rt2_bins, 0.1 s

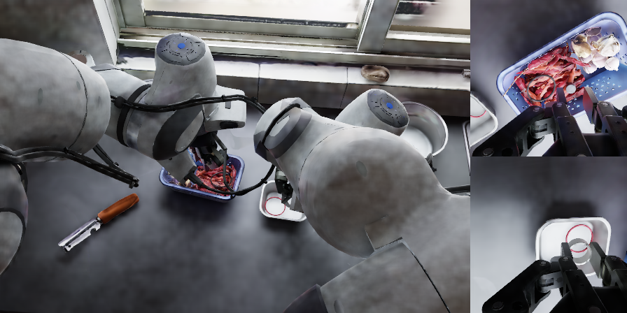R 416 -113 65, 0 28 -96, 6 96 28, 25. L 476 69 89, 2 -4 -100, 65 76 -1, 24. Camera 3 -32 966, 48 4 -87, 8 -100 0

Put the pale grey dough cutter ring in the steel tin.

0 128 130 128 128 128 128 255 128 128 127 129 129 130 186
